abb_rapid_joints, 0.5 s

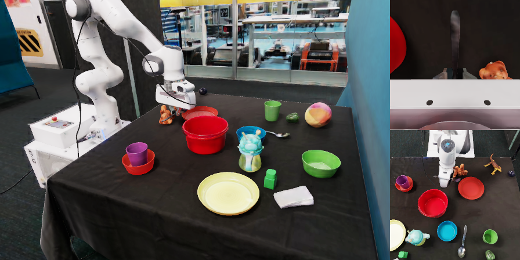R joints -7 -10 5 -147 -5 138 -33, 436 -29 93, -2 -8 -100, -98 19 0, 7. Camera 992 -922 541, -41 79 -46, 90 43 -6
MoveAbsJ [-7.2,-9.7,4.6,-146.5,-4.6,137.5,-32.9], vmax, fine, tool0;
g_MoveTo 7.2;

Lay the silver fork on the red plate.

MoveAbsJ [-3.6,-2.9,9.8,-141.7,-7.5,138.3,-21.7], vmax, fine, tool0;
g_MoveTo 0.0;
